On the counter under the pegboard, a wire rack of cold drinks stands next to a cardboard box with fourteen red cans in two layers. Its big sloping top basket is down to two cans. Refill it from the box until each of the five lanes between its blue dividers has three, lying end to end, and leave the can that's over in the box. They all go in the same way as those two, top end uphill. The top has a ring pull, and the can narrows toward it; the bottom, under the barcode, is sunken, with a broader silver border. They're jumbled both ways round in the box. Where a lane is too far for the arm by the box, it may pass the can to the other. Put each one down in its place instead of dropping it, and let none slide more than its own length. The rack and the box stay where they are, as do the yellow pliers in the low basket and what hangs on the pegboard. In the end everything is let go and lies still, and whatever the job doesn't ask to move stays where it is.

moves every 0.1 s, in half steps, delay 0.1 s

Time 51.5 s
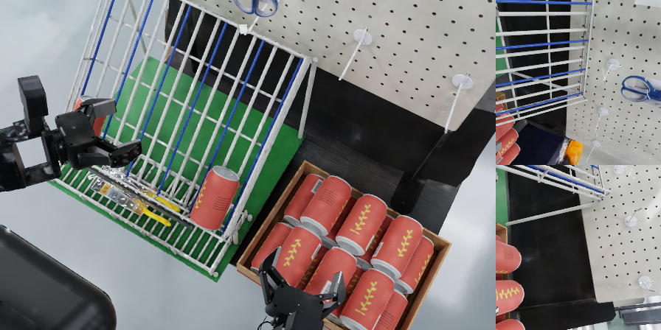C567 R525729308534508594592519465107e480695181 L448701354583534545554472421107e332642309

L423540497480490536500e503384531
L418532503483486534500e508392521
L414528505485484533500e512400516
L415526502489484532500e516408511
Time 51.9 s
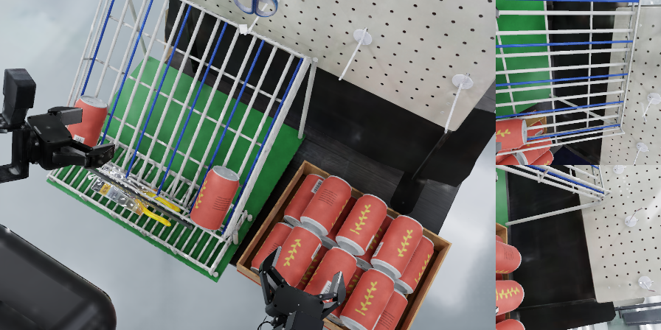C567 R525729308534508594592519465107e480695181 L433707355569556546567475430107e332623314

L419516505492484529500e518420506
L428514504491484524500e517432501
L439506507495486519500e513446499
L455502504497492514500e511460498
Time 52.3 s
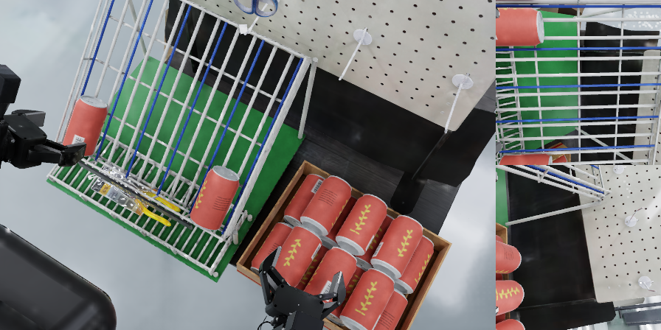C567 R525729308534508594592519465107e480695181 L418710356553569550578485439107e335610315

L473500502498496508500e506476499
L489498502e502490499
hold
hold
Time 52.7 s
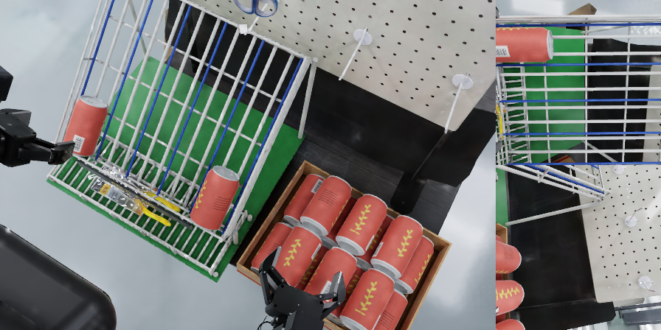C567 R525729308534508594592519465107e481695181 L415710357549571550580487441107e336606315

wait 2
R503500501e503500501
R509496506500502504500e508502502
R517492513502506508500e519504505
R525486522503508510500e530508510
R527486528501508513500e539508514
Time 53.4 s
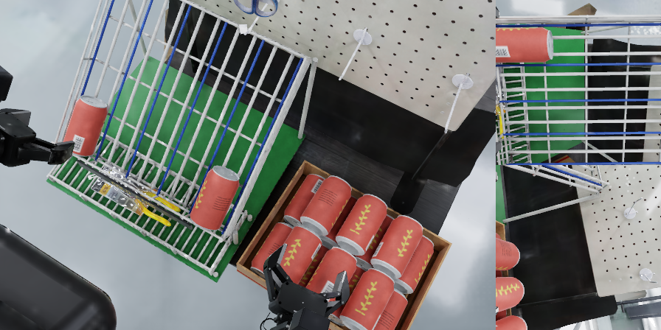C567 R529729311538510592588525461107e485696183 L415710357549571550580487441107e336606315

R530484533501508518500e547508516
R527482537501506521500e554508519
R525486541496506521500e560506522
R519488542493506523500e566504523
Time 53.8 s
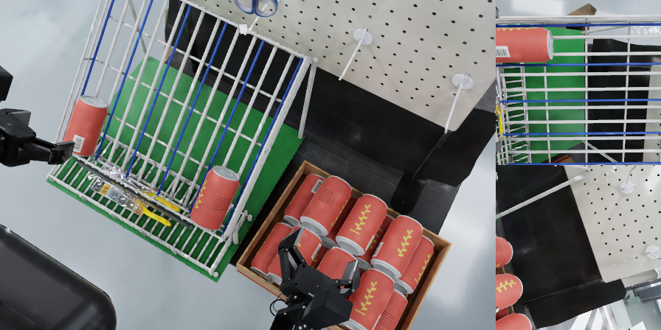C567 R535728317542519589580539454107e496697186 L415710357549571550580487441107e336606315

R511490542489502525500e572500526
R501492539486498523500e575496527
R493496535482498520500e576490529
R483500526477494521500e577486531
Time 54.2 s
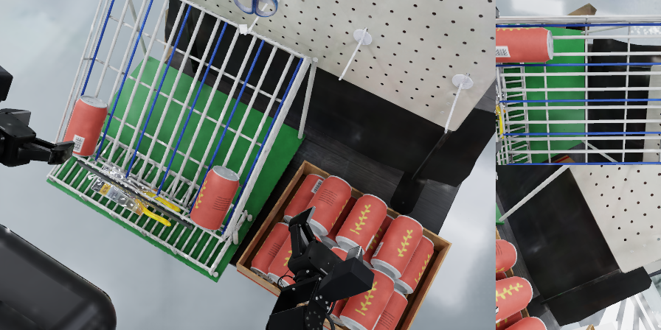C567 R535729323537538585571546448107e511695191 L415710357549571550580487441107e336606315

R475502517474490518500e578480528
R474500507469490514500e578476528
R469502495467488511500e575472527
R471500483466484506500e571466525
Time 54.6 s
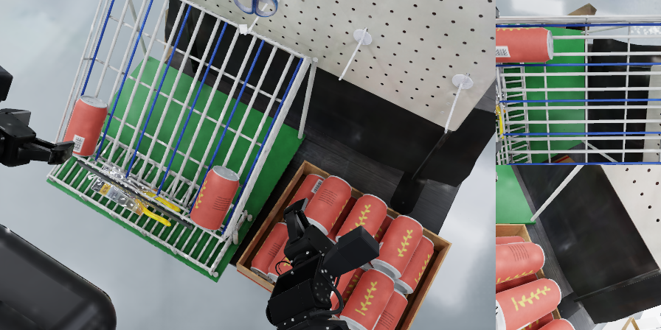C567 R530731323527559576569543442107e524691196 L415710357549571550580487441107e336606315

R474502469463484504500e569462521
R478498460463484501500e564460520
R482494455466482497500e557460517
R490494448467482496500e552460513
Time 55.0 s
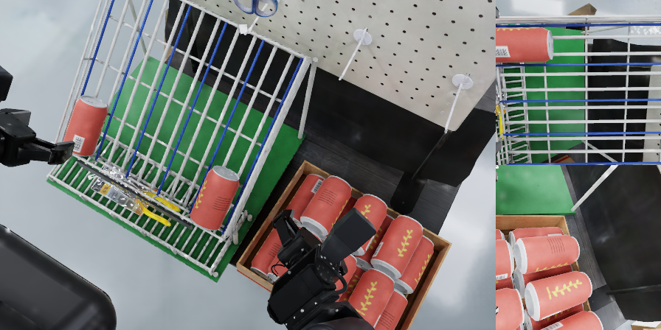C567 R525732314518579559575528440107e536684199 L415710357549571550580487441107e336606315

R495490445469484495500e547460511
R500488446470486493500e540462508
R500488451474486492500e533466508
R505488457480488494500e528470504
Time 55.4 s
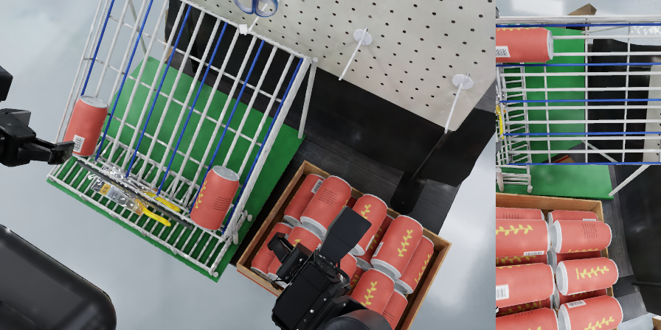C567 R524731302515589542582513444107e544677201 L415710357549571550580487441107e336606315

R506488464482492494500e522476501
R505490474488494496500e515482502
R501494486495494499500e510488501
R501498495e504496500
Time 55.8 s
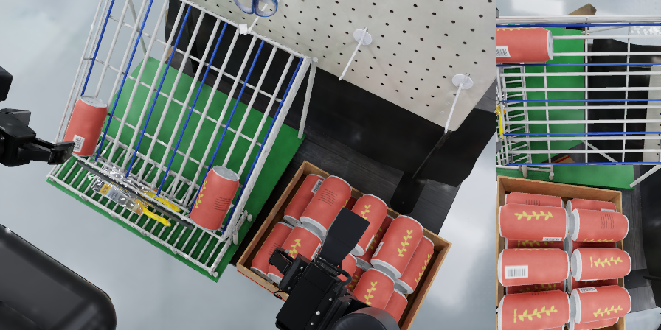C567 R525729297515593535584506447107e548673201 L415710357549571550580487441107e336606315

hold
hold
hold
hold
R487512510493502497463
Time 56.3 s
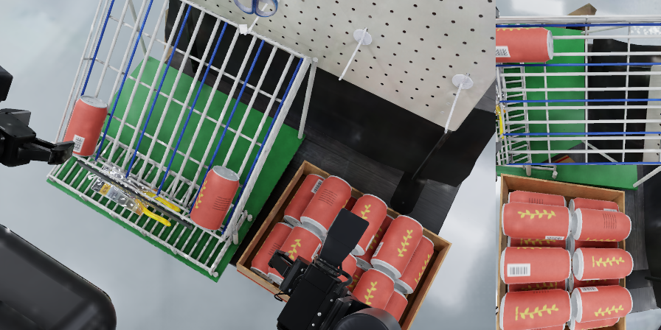C567 R525730297516593534585505447104e546675204 L415710357549571550580487441107e336606315

R476524519488502496463
R447552537480500494471
R437572550470502490490
R450588544479500496500e464524594
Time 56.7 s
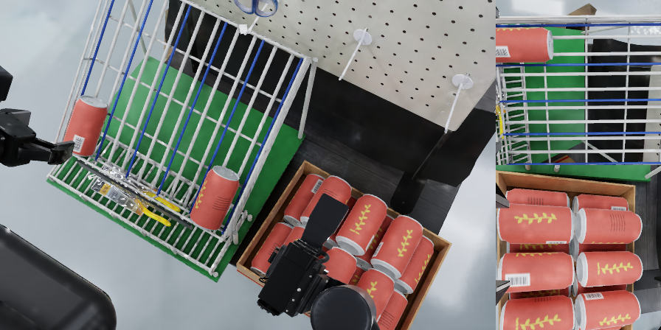C567 R517739302521596520583493445071e542680214 L415710357549571550580487441107e336606315

R486596532492498498500e486502558
R519588512494500494500
R511576507
R510554505
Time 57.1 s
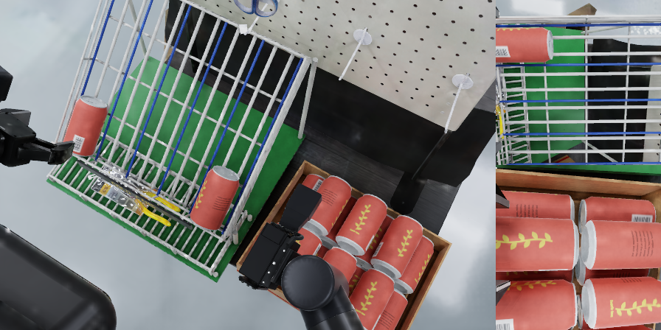C567 R516756308522596517584490446071e537683224 L415710357549571550580487441107e336606315

R508538502
R503518501
R501508497
hold
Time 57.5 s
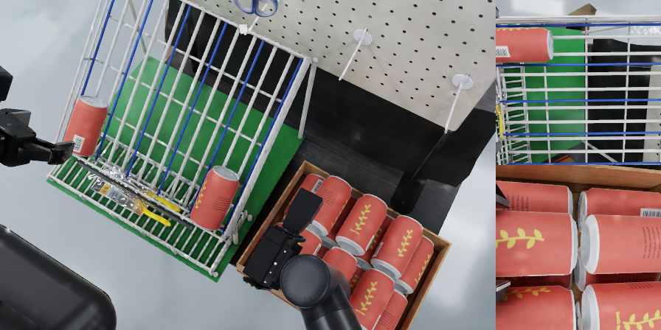C567 R517761308522596516584490446071e536684226 L415710357549571550580487441107e336606315

hold
R499502498500500500460 L509498495506502506500
R499502498500500500460 L518496491512506509500
R500500500500500500460 L540492481524516513500
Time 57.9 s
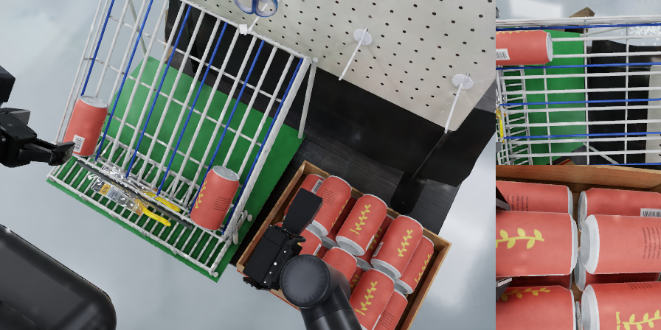C567 R518761308523596516584489446064e536684226 L416709356547570553579493439107e336608315

R500500500500500500460 L550492474535522519500
R498480501500500500460 L563488469540528520500
R497460499 L567486469543532521500
R497420507 L569482467543534516500
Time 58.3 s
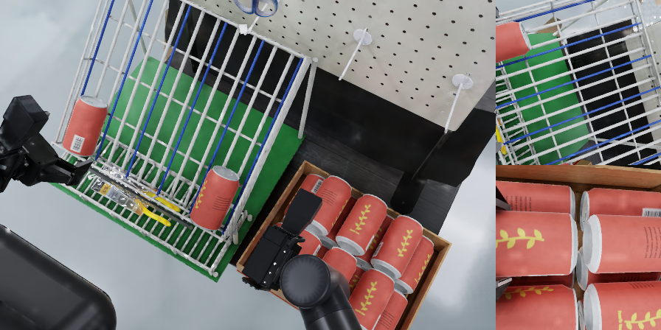C567 R516758307522596515584489446064e538682225 L427707351548561563563526427107e334621315

R500388512e536466506 L567482469542536515500
R492374521511490507490e547454504 L564484471542538515500
R484378524515480514490 L566482470541538513500
R471396525522470524490 L563482469538540512500
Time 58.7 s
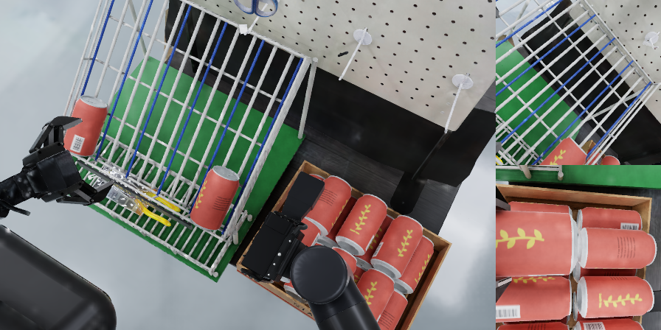C567 R513737308515597519588496452064e544676225 L440704345559547565536557426107e331640311

R467408530528464530490 L562482467535544512500
R463420524529460532490e539452488 L559486469535548512500
R460424527527458533490e534456494 L557490468535548512500
R454426528520456530490 L554492470533548513500
